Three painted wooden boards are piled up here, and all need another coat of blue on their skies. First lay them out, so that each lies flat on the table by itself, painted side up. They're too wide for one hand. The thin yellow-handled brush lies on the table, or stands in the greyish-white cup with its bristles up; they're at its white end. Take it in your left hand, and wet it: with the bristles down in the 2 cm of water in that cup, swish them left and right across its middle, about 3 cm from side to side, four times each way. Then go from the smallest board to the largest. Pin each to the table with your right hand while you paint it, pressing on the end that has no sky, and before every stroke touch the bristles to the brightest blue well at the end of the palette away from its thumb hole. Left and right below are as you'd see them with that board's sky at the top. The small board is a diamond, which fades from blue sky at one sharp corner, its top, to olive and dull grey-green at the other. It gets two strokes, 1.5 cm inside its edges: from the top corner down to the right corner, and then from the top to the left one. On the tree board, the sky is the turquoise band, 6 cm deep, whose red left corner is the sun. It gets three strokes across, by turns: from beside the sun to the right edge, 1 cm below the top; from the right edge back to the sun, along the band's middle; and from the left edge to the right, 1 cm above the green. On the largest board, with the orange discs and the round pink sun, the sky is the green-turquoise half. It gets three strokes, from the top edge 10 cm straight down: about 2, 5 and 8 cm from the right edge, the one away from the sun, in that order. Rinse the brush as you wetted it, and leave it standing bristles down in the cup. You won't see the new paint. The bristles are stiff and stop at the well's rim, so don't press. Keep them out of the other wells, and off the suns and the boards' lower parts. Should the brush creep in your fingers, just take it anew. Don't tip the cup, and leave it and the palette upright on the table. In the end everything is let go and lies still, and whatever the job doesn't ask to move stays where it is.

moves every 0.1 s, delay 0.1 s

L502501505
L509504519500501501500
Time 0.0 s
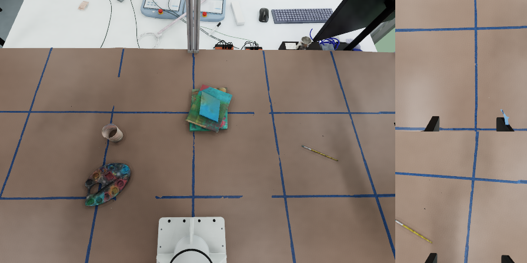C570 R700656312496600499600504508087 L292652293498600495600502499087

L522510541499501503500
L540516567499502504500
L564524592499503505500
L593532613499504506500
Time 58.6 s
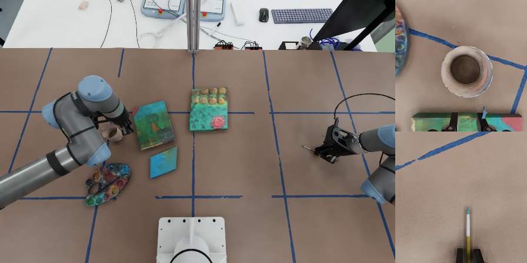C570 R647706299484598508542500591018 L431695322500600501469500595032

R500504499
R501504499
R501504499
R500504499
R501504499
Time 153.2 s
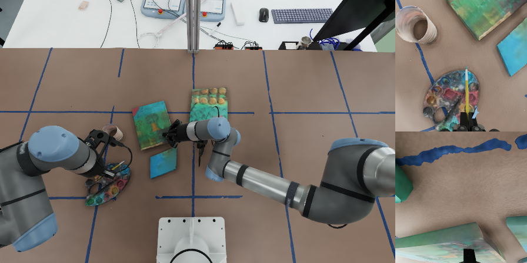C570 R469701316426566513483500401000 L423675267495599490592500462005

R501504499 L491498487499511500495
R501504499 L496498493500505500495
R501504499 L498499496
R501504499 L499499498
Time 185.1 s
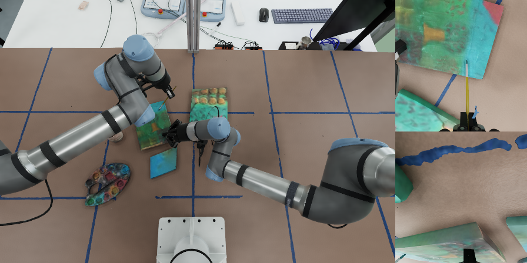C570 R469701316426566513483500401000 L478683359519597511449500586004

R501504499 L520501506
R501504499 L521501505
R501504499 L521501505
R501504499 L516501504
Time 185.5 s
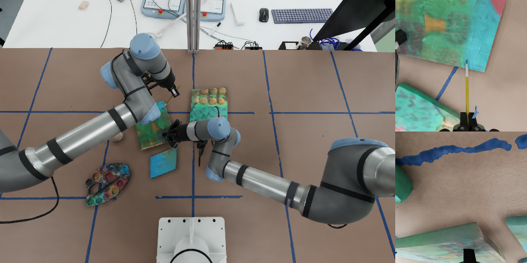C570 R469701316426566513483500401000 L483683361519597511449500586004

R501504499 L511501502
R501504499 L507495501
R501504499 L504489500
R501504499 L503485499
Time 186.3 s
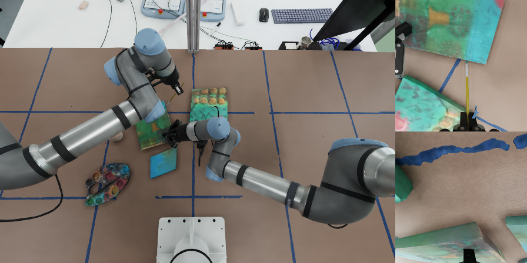C570 R469700315427567513483500401000 L486678361519597511449500586004

R499477501 L499486500
R500480503 L499489500
R500486502 L498487500
R500491502 L498486500
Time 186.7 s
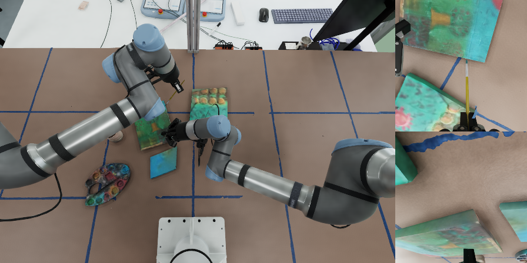C570 R469695315427567512483500401000 L486675361519597511449500586004

R501495502 L498484500
R501498502 L499485500
R501499502 L499485500
L499486500
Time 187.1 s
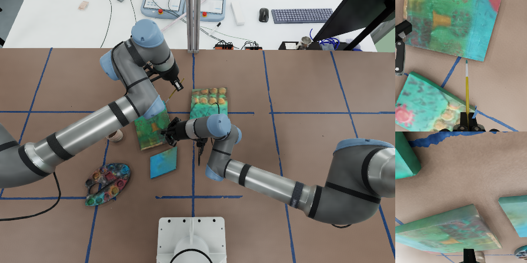C570 R469694316427567513483500401000 L486671361519597511449500586004

L499487500
L499488500
L499489500
L499489500
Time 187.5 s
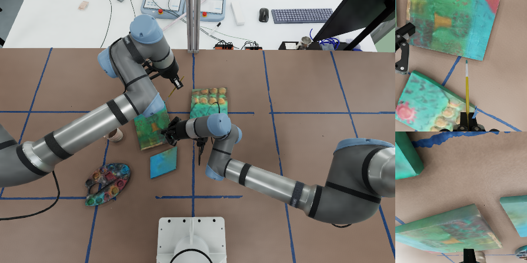C570 R469694316427567513483500401000 L486668361519597511449500586004

L499491500
L499492500
L499493500
L499493500
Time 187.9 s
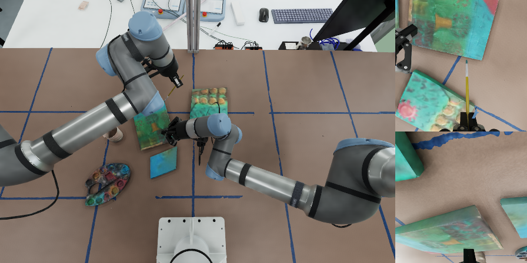C570 R469694316427567513483500401000 L486666361519597511449500586004

L499494500
L500494500
L500494500
L500495500
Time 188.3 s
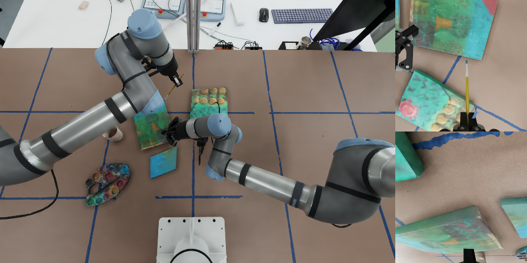C570 R469694316427567513483500401000 L486665361519597511449500586004

L500495500
L500495500
L500495500
L500494500
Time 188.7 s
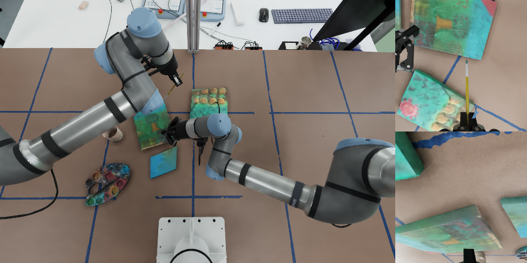C570 R469694316427567513483500401000 L486664361519598511449500586004

L500494500
L500494500
L500495501
L500495501
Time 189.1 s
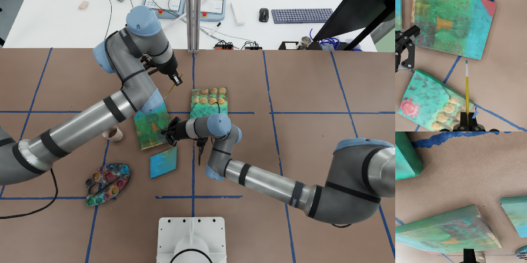C570 R469694316427567513483500401000 L486663361519598511449500586004

L501496501
L501496500
L501497500
L501498500
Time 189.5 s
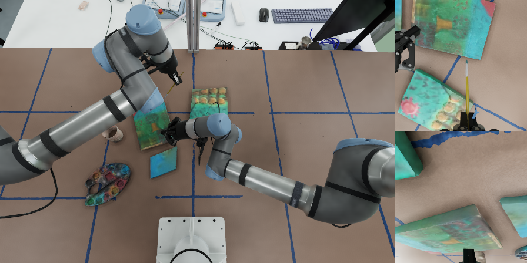C570 R469694316427567513483500401000 L486662361519598511449500586004

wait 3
L498502495
L490512482
L477526461
L462541434501500500496
L448548408
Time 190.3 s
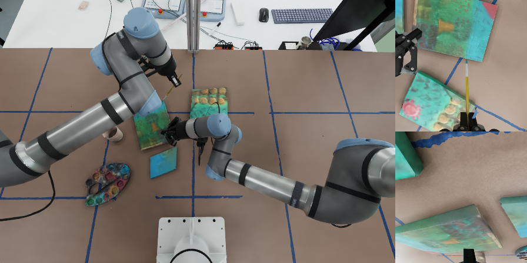C570 R469694316427567513483500401000 L483665356519597512449500586004

L435547386502501499496
L446535406
L440525395
L436513388501500498496
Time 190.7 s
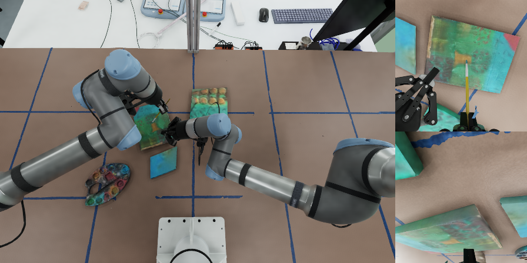C570 R469694316427567513483500401000 L469675332520597513449499586004

L448507410
L444496403501500497496
L444486403501500497496
L445477404501500497496
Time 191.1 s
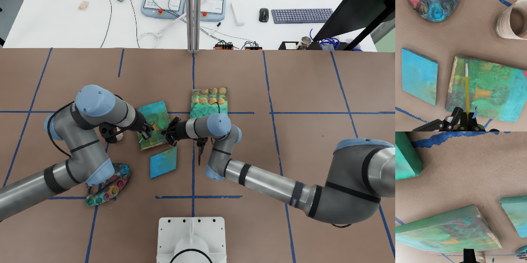C570 R469694316427567513483500401000 L458677311522597514449499586004

L450472413
L462474433
L475481455
L485488474
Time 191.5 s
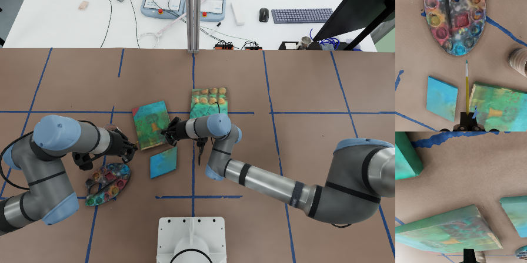C570 R469694316427567513483500401000 L445670289524596514449500586004

L492494486
L496498493
L498500496
L498501497
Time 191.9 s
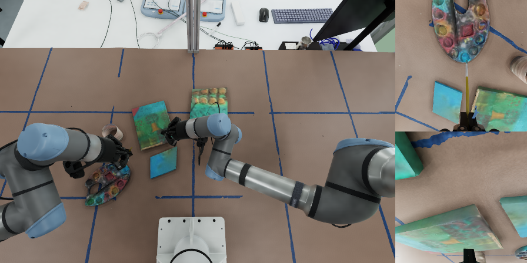C570 R469694316427567513483500401000 L443668286524596514449500586004

L499501498
hold
hold
hold
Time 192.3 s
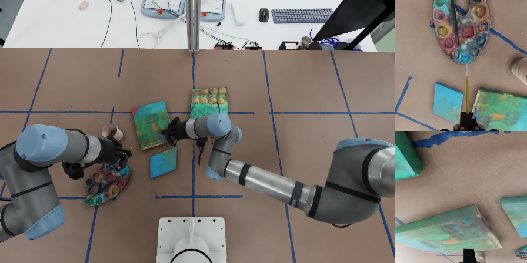C570 R469694316427567513483500401000 L443669285524596514449500586004

hold
R516503520500503500500
R560510568500510499500
R621514626500520499500
R614513617500519499500
R592509591500515499500
R624503607500519500500
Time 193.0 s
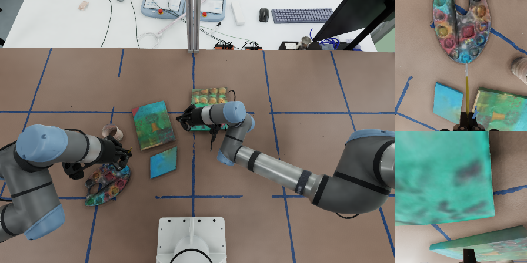C570 R488697337429568521472500404000 L443669286524596514449500586004

R597501580500514500500
R632496599500519501500
R604496575500514501500
R600494567500514501500
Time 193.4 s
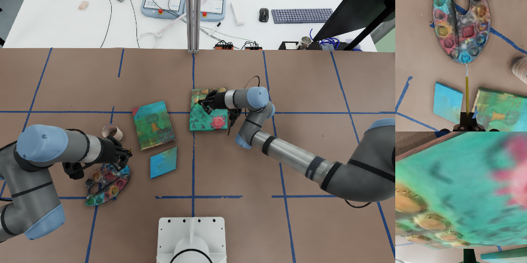C570 R517697362433567531458500409000 L443669286524596514449500586004

R570495545500509500500
R546496528500506500500
R526498516500504500500
R514499508
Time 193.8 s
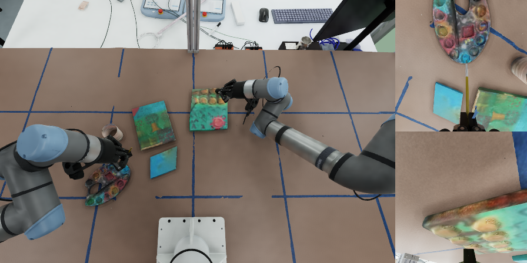C570 R533696373435567536451500413000 L443669286524596514449500586004

R507500504
R504500502
R503500502
hold
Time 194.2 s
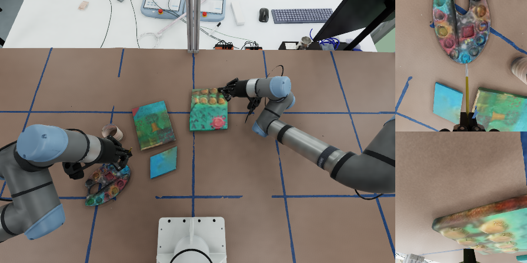C570 R534696374436567537450500413000 L443669286524596514449500586004

hold
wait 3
R499503499 L500506500
R499505499 L500512500
R498508499 L500518500
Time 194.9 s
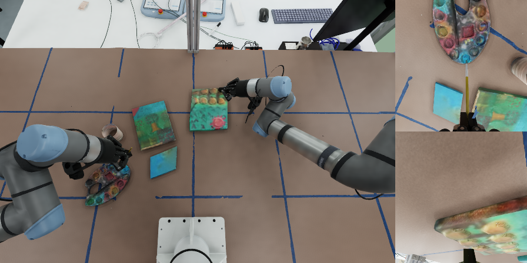C570 R535696374436567537450500414000 L443669286524596514449500586004

R497507499 L501517500
R496508499 L501519500
R496508499 L501521500
R496509499 L501522500
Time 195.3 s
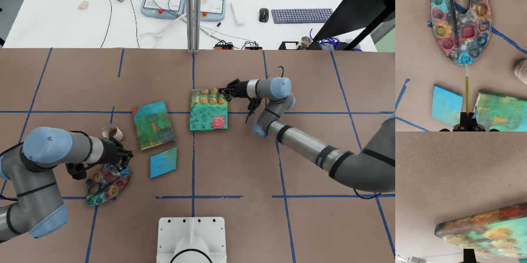C570 R535698374436567537450500414000 L443674286524596514449500586004

R496507498 L502520500
R496507498 L502520500
R497506498 L503521500
R497505499 L503518501
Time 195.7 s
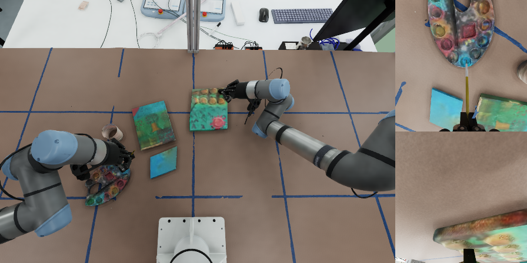C570 R535700374436567537450500414000 L443678286524596514449500586004

R497505498 L504515501
R497504498 L505511502
R498504498 L506508502
R498504497 L506506503
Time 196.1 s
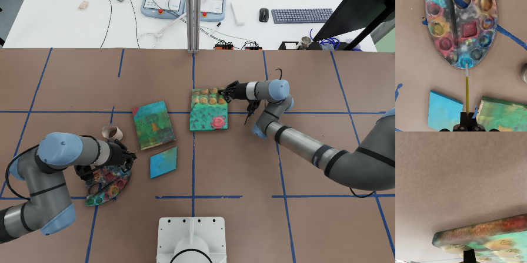C570 R535701374436567537450500414000 L444682286524596514449500586004

R498504497 L507505503
R498504497 L507505503
R498504497 L506504502
R498504497 L504503502
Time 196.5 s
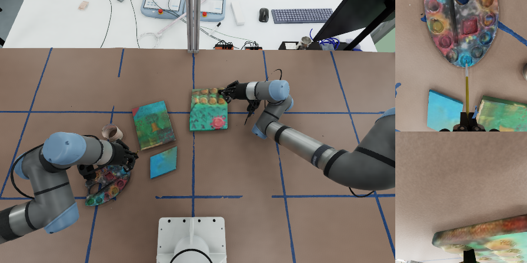C570 R535701374436567538450500414000 L445683287524596514449500586004

R499504497 L503502501
R499504497 L502501501
R499504497 L500495500
R499504497 L499489499
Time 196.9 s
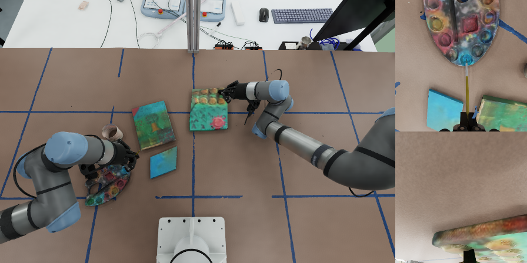C570 R535701374436567538450500414000 L446684287524596514449500586004

R499504497 L498484499
R499504497 L498480498
R499504497 L497480498
R499504497 L497481498
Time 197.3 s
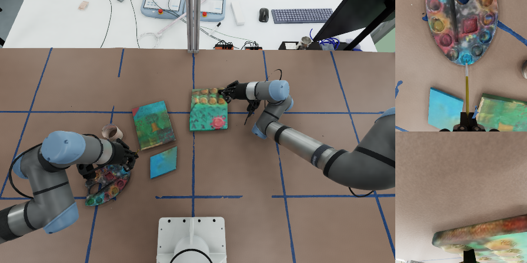C570 R535701374436567538450500414000 L445681287524596514449500586004

R499504497 L498484499
R499504497 L498485499
R499504497 L498486499
R499504497 L498487499
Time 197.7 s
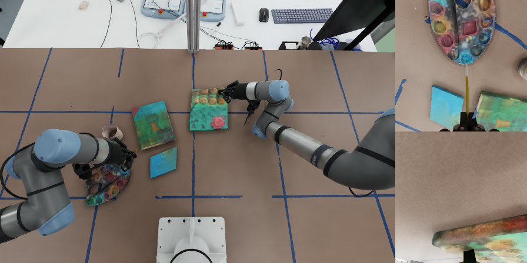C570 R535701374436567538450500414000 L445676286524596514449500586004

R499504497 L498488499
R499504497 L498489499
R499504497 L498490500
R499504497 L498491500
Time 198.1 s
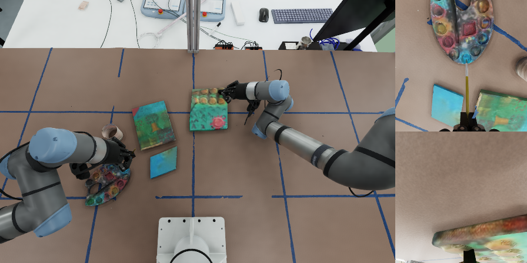C570 R535701374436567538450500414000 L444674286524596514449500586004

R499504497 L498492500
R499504497 L499492500
R499504497 L499493499
R499504497 L499493499
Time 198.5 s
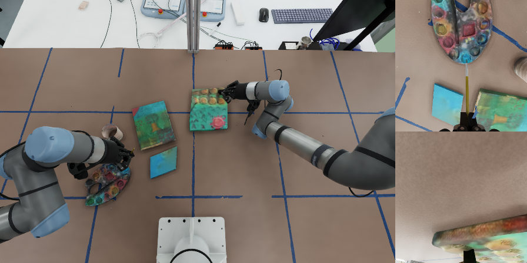C570 R535701374436567538450500414000 L444672286524596514449500586004

R499504497 L499494499
R499504497 L499494500
R499504497 L499495500
R499504497 L499495500
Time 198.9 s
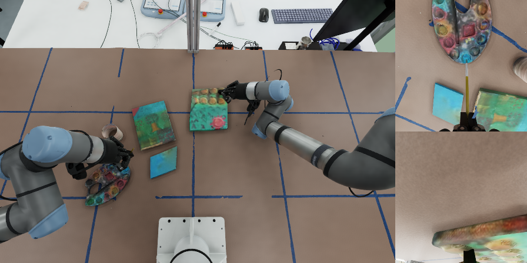C570 R535701374436567538450500414000 L444671286524596514449500586004

R499504497 L499495500
R499504497 L499495500
R499504497 L499495500
R499504497 L499495500
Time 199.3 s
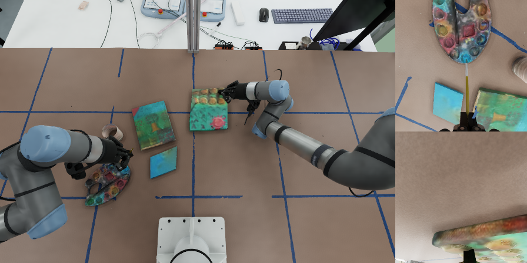C570 R535701374436567538450500414000 L444670286524596514449500586004

R499504497 L499495500
R499504497 L499495500
R499504497 L499496500
R499504497 L500497500
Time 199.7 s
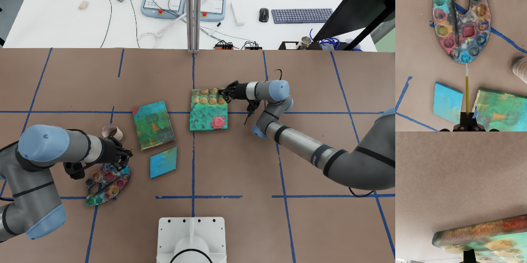C570 R535701374436567538450500414000 L443669286524596514449500586004

R499504497 L500498500
R499504497
R499504497
R499504497
R499504497
R499504497
R499504497
R499504497
R499504497
R499504497
R499504497
R499504497 L503502503500499499496
R499504497 L513508514500496499496
R499504497 L528516530500491499496
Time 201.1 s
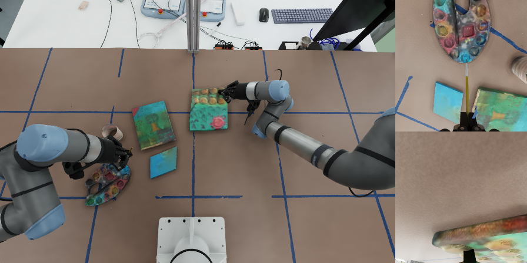C570 R535701374436567538450500414000 L444669286524596514449500586004

R499504497 L547524549500486500496
R499504497 L566527568500481500496
R499504497 L584526584500476500496
R499504497 L599518595501473500496
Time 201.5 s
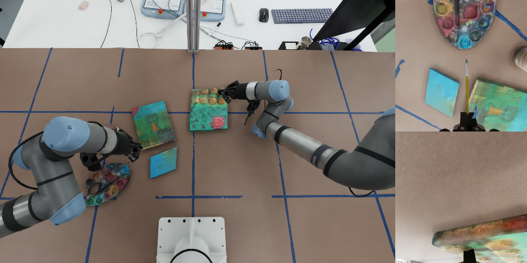C570 R535701374436567538450500414000 L456674298522596517439500579004

R499504497 L580511575501478500496
R499504497 L587501578501477500496
R499504497 L590491577501477500496
R499504497 L595482579501476499496
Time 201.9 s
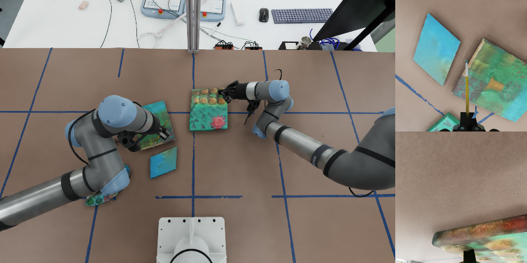C570 R535701374436567538450500414000 L477677318518596522424500565004

R499504497 L593474576501476499496
R499504497 L582471566501479499496
R499504497 L563474550501484499496
R499504497 L542481533501489499496
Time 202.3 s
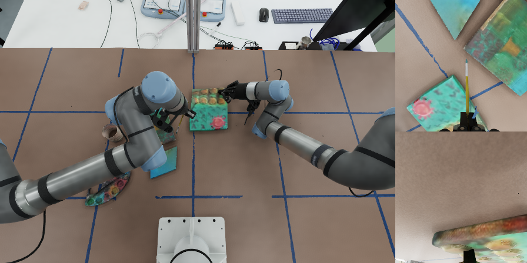C570 R535701374436567538450500414000 L498672336515596526413500550004

R499504497 L525488519501494499496
R499504497 L513493510500496500496
R499504497 L506496505
R499504497 L503498503
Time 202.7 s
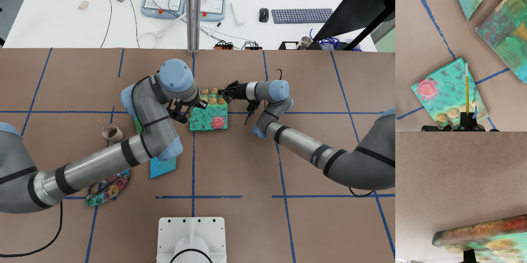C570 R535701374436567538450500414000 L504669340514595527411500546004

R499504497 L501499502
R499504497
R499504497
R499504497
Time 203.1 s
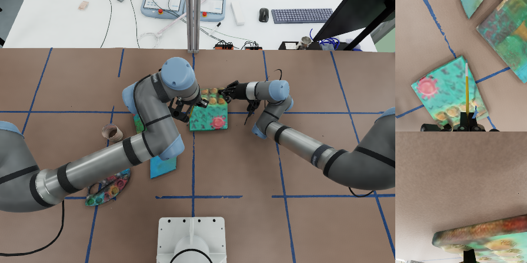C570 R535701374436567538450500414000 L504669341513595527410500545004

R499504497
R499504497
R499504497
R499504497
R499504497
R499504497 L500503500500493500496
R499504497 L500507500500486500496
R499504497 L500510500500479500496
R499504497 L501513499500474500496
R499504497 L501514500500471500496
R499504497 L501515500500470500496
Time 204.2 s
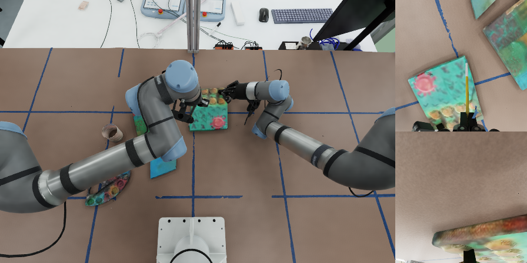C570 R535701374436567538450500414000 L504671341508595529404500528004

R499504497 L501518501500475500496
R499504497 L501520503500480500496
R499504497 L501518503500486500496
R499504497 L502519504500491500496
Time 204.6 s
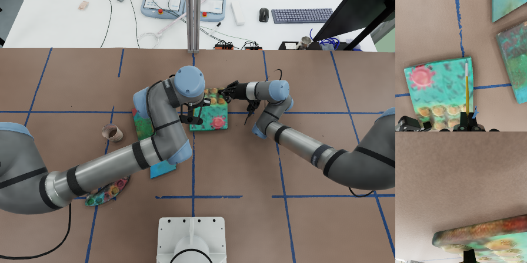C570 R535701374436567538450500414000 L503675342502595530400500508004

R499504497 L502518506500495500496
R499504497 L503516506
R499504497 L502513507
R499504497 L502510506
